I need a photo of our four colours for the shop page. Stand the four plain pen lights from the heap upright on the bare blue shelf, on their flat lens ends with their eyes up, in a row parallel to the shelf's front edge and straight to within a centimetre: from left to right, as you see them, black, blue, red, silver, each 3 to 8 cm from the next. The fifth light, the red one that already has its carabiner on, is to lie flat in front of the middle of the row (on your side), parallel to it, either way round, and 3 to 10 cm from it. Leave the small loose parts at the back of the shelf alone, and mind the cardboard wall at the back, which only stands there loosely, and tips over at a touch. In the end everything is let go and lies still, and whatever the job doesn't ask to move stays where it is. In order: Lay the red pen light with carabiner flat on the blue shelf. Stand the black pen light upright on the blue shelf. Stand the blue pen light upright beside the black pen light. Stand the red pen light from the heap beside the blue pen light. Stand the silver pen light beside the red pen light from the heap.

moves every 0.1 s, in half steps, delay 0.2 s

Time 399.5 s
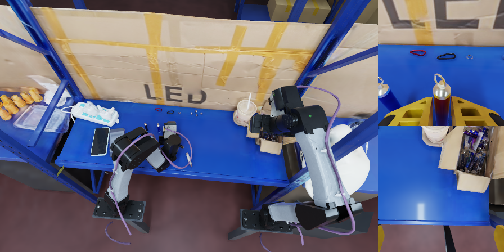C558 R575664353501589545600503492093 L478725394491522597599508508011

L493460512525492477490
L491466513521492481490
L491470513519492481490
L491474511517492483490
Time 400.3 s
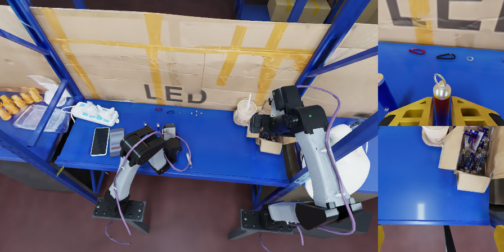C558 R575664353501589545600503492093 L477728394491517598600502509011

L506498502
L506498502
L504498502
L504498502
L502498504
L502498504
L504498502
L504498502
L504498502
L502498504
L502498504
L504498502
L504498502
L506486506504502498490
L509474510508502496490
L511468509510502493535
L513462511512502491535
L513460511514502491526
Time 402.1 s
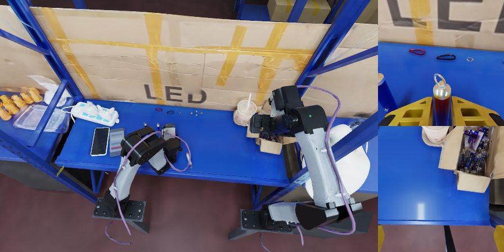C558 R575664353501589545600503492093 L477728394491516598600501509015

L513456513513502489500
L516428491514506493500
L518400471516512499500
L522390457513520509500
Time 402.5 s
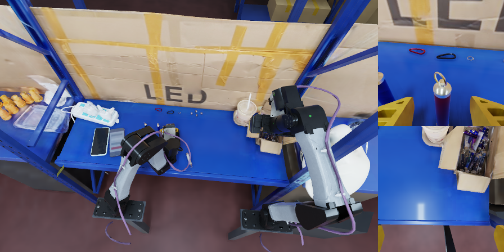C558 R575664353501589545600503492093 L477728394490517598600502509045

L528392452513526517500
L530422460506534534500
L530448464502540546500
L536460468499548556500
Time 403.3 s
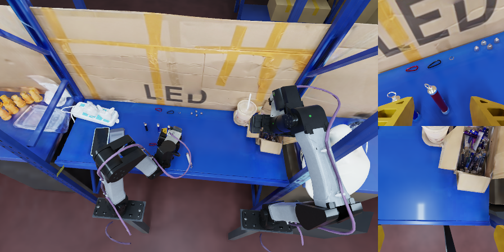C558 R575664353501589545600503492093 L483715382513521597591536479045

L546472466499560566500
L546472468499560566494
L551468471499560564494
L553462473499560562493
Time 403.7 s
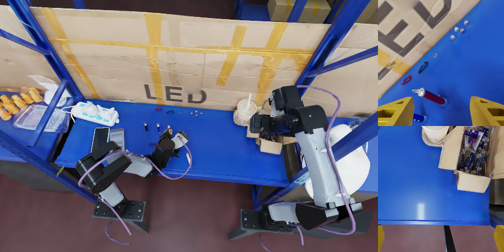C558 R575664353501589545600503492093 L487716377529535589564562455044

L553460471499560562500
L550464467499560562495
L546468468499560562500
L542468466499560562500
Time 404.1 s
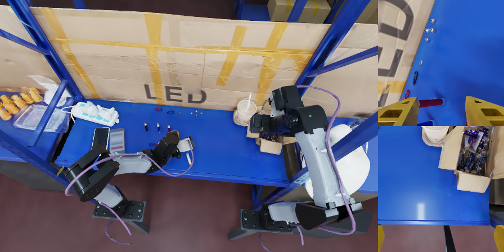C558 R575664353501589545600503492093 L492716372536552577526574438036

L540466468499560560500
L540468466497560560500
L538476466495560562500
L534496462492560567500
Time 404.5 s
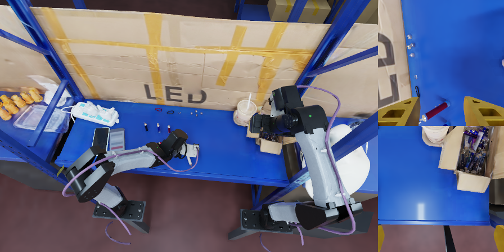C558 R575664353501589545600503492093 L497715367536568564483573434034

L526508461490558571500
L520512459488558571500
L516510459488558573500
L512508461488556571500
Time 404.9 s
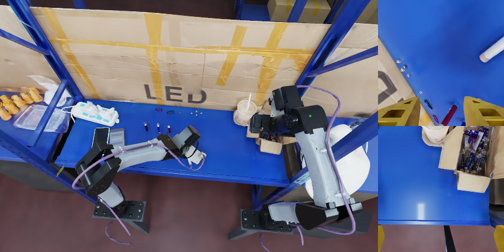C558 R575664353501589545600503492093 L502716362526582550442555440034

L508508464488556571500
L496514470489548565500
L487522473491540559500
L479526481494528544500
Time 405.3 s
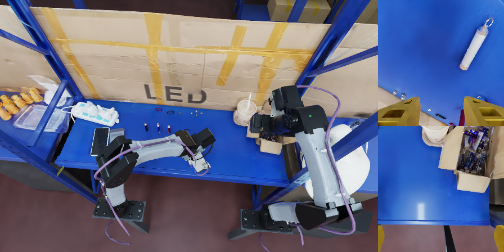C558 R575664353501589545600503492093 L506720356509592537414526457034

L481528489498520532500
L488522499501512520500
L494520502503508512500
L496512504502506508500
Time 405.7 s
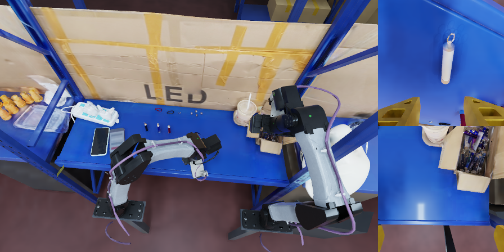C558 R575664353501589545600503492093 L504726352492595531405503468034

L498504504504506504500
L500500504504506502500
L500498504504506502500
L502496506506504502500
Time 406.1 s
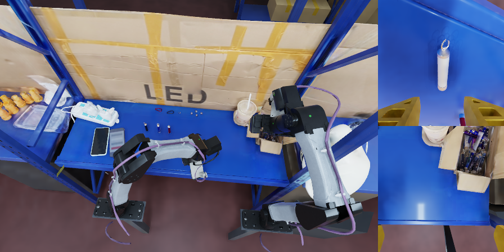C558 R575664353501589545600503492093 L503729351490595530405500469034

L502496506506504502500
L502496506506504502500
L502496504504504502500
L502496504504504500500
L502496504504504500500
L502496504504504500500
L502496504504504500500
L502496504504504500500
L504510506508506500500
L508524508510506499500
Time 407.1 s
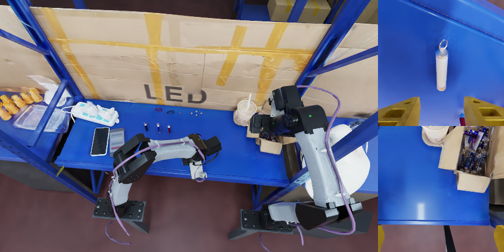C558 R575664353501589545600503492093 L502729351489595530405499470034

L510532507510504497500
L514536507508502496500
L515536509506500496500
L515536509506500496500
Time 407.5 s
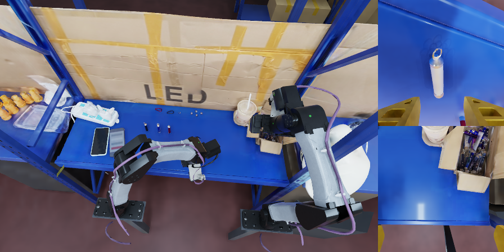C558 R575664353501589545600503492093 L502732351488594533404498472034

L515530509506500494500
L512526507506500494500
L512522507504500494500
L514522507504500496500
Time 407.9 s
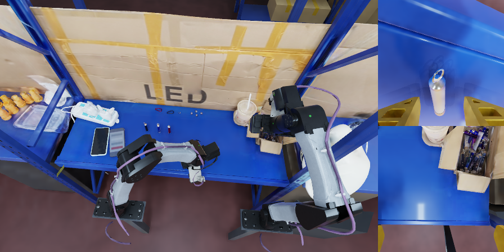C558 R575664353501589545600503492093 L502738351488594533404498472034

L510512503500498496500
L504504500498496498500
hold
hold
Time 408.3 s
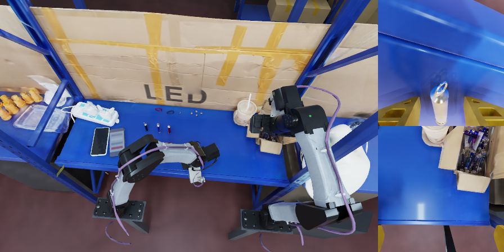C558 R575664353501589545600503492093 L502740351489594534404499472034

hold
hold
hold
hold
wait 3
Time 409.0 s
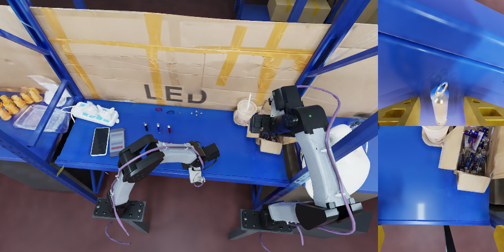C558 R575664353501589545600503492093 L502740351489594534404499471034

hold
L500500498500500500466
L498500498500500500466
L498500498500500500487
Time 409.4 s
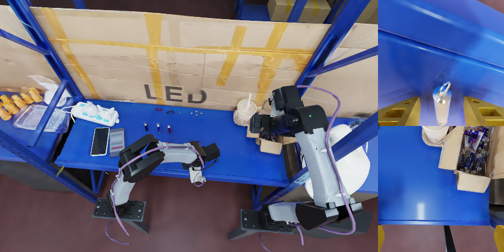C558 R575664353501589545600503492093 L503740352489594534404499471024

L496500498500500500489
L496500498500502500489
L496500498500502500489
hold
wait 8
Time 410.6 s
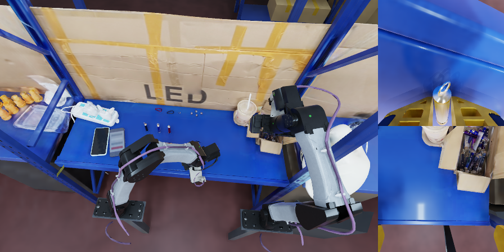C558 R575664353501589545600503492093 L503740352489594534404500471011

hold
hold
hold
L498478500500496498490
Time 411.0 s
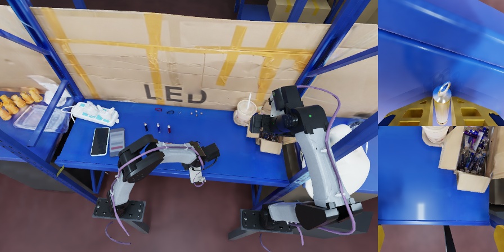C558 R575664353501589545600503492093 L503740352490593534404500471011

L498458500502492494490
L498440500501486488490
L502422504505480482490
L505420514508470470490
L505428522510462463490
L502442534511450451490
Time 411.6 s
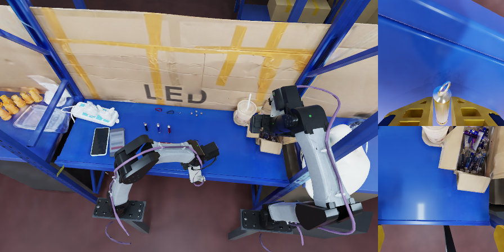C558 R575664353501589545600503492093 L502736351491594533405502469011

L502454544513442443490
L511458554516436433490
L523454563520434425490
L534450568524432421490
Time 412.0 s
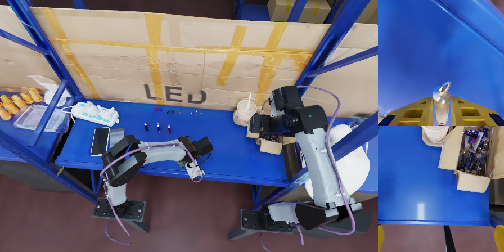C558 R575664353501589545600503492093 L497730352498594534415517449011

L538444572526430417490
L538442574528430414490
L538438576528430414490
L536432578529430412490
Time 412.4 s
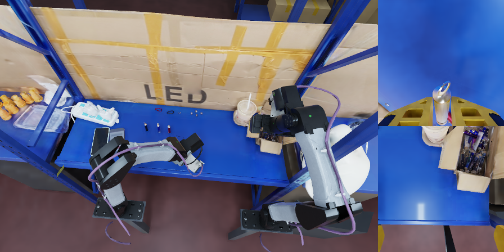C558 R575664353501589545600503492093 L495730357510590542442540429011

L538426582529428410490
L535422584531428410490
L533418586533428410490
L527416589535426410490
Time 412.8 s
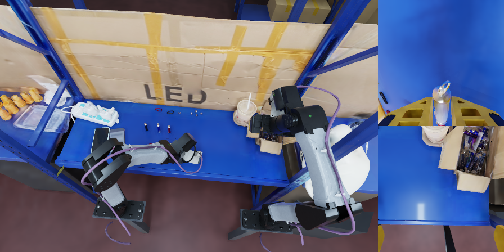C558 R575664353501589545600503492093 L495729362521583552479556420011

L521410591535424410490
L517406591537422410490
L515406591537422410490
L511410590535422410490
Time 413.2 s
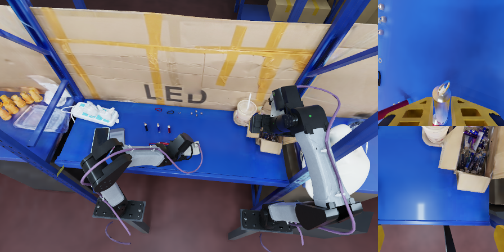C558 R575664353501589545600503492093 L496728369525572565521561424011

L505418588535420412490
L498428584534420414490
L494432580532420414490
L494428580533420412490
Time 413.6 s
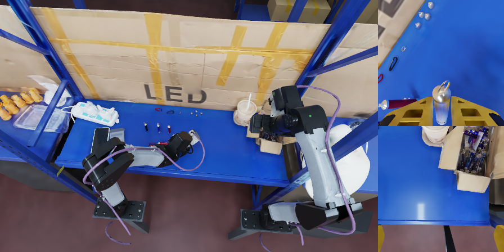C558 R575664353501589545600503492093 L496722377522558579562554443011

L496420582535420410490
L498418584537422412490
L498418582538424414490
L498436572536434424490
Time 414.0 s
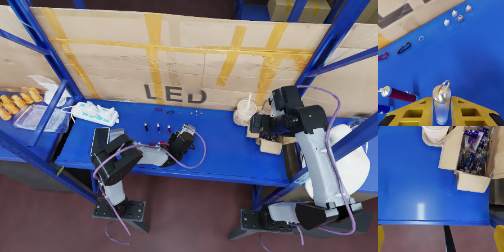C558 R575664353501589545600503492093 L494722382511550586586539467011

L495456562533442434490
L497478550529456448490
L500490544528466458490
L504490540526476465490
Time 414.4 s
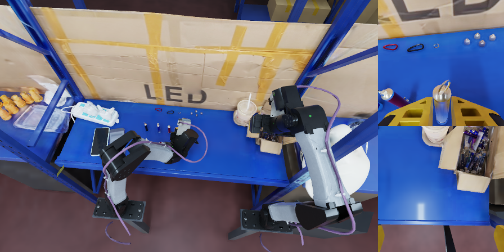C558 R575664353501589545600503492093 L493721389497542591599514497011

L506490538526480471490
L506482534525482473490
L504482530523484477490
L501478528521484479490
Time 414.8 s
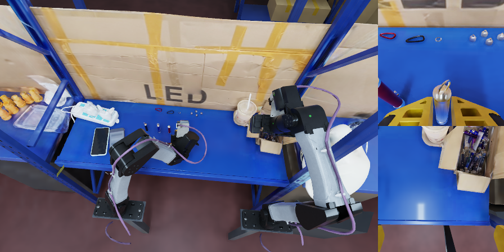C558 R575664353501589545600503492093 L493727391494541591600508503011

L499480528521486481490
L499482526519486483490
L497486524517486483490
L497492520515488487490
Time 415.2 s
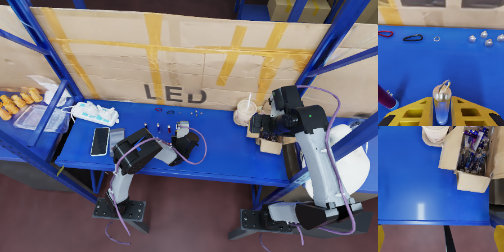C558 R575664353501589545600503492093 L494728391494539592600504504011

L497498516512490491490
L499500510508492496490
L498498506506494500490
L498498506506494500490
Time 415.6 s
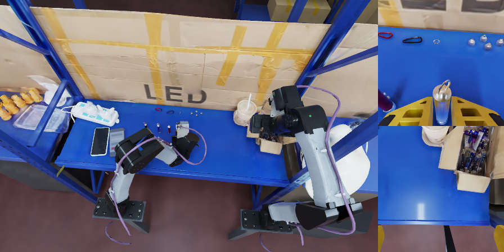C558 R575664353501589545600503492093 L494728392494537593600503505011

L498498506506494500490
L496498506506492500490
L496498506506492500490
L496498508506492500490
L496498508506492500490
L496498508506492500490
L496498508506492500490
L496498508506492500490
L496498508504494500490
L500498506
L502498506
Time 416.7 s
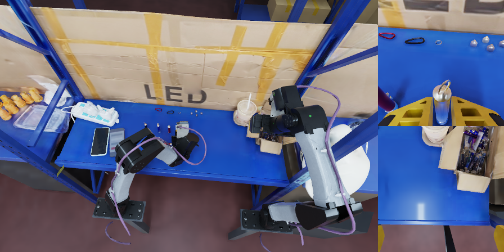C558 R575664353501589545600503492093 L493728392492535593600503507011

L504498504
L508488508506498494490
L513474511507498490490
L513470513509498487539
L515464515511498487539
L517462515511498485528
L517460515511498485500
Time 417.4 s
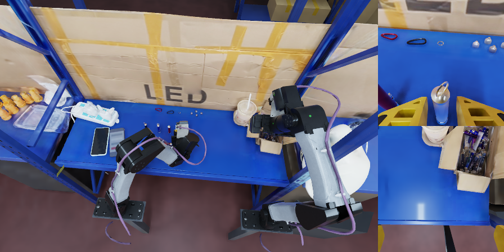C558 R575664353501589545600503492093 L493728393491535593600503508034

L518432497509500483500
L519404479509500479500
L504392458499502478500
L485388443489502477500
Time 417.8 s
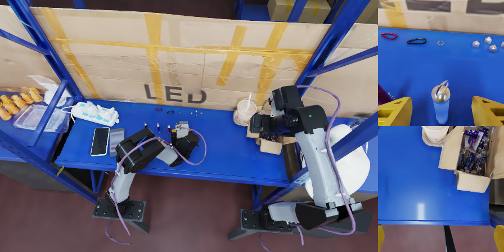C558 R575664353501589545600503492093 L493728392492535593600504508049

L442422431469502482500
L420462420451506489500
L395492407433510492500
L377504404421512492500
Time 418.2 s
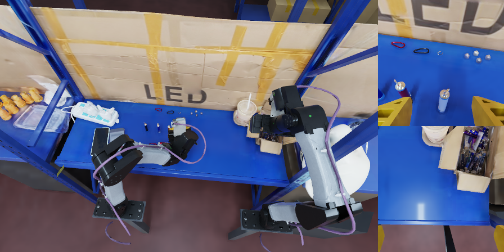C558 R575664353501589545600503492093 L490712384496541591600496506049

L366508397413512491500
L370510385409514491500
L387518380409518491500
L406512381413520489500
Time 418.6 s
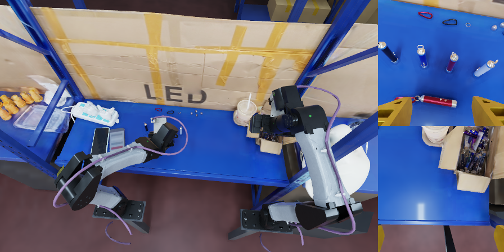C558 R575664353501589545600503492093 L469709374498568573600495507049

L435504399429522486500
L456500416443520483500
L485508439461518484500
L504512462477516485500
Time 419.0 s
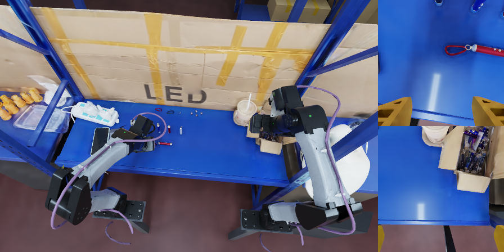C558 R575664353501589545600503492093 L450715360499592539600498509049

L515504481489512487500
L513500489495508488500
L512496491497504490500
L510494493500502492500
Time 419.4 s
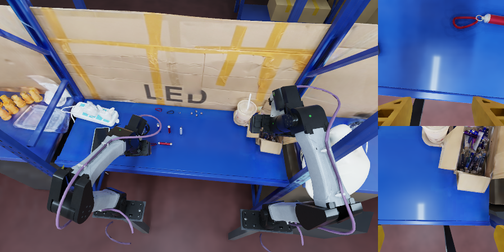C558 R575664353501589545600503492093 L448717355503596527600496504049

L508494494500502492500
L510494493500502492500
L510494493500502492500
L508494494500502492500
L510494493500502492500
L508494494500502492500
L508494494500502492500
L510494493500502492500
L510494493500502492500
L510494493500502492500
L508494494500502492500
L508494494500502492500
L508494494500502492500
L506494496500500494500
